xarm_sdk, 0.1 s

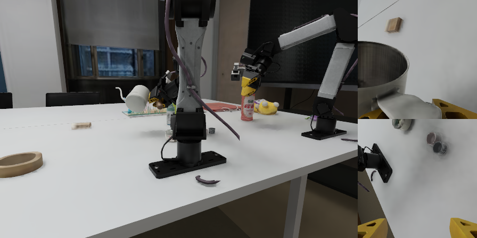R 199 -63 177, -13 76 -63, 50 -50 -71, 50. L 317 294 129, 67 55 -51, 12 -75 -65, 16. Camera -404 538 219, 88 -43 -21, -44 -90 0
right.set_servo_cartesian([199.5, -63.0, 176.9, -131.8, -18.2, 25.5])
right.set_gripper_position(456)
left.set_servo_cartesian([317.4, 294.3, 128.9, -128.0, -34.8, -26.7])
left.set_gripper_position(144)

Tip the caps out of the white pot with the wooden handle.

right.set_servo_cartesian([214.6, -42.5, 169.1, -141.3, -19.5, 33.6])
right.set_gripper_position(450)
left.set_servo_cartesian([349.0, 300.0, 145.7, -126.7, -45.5, -21.7])
left.set_gripper_position(8)
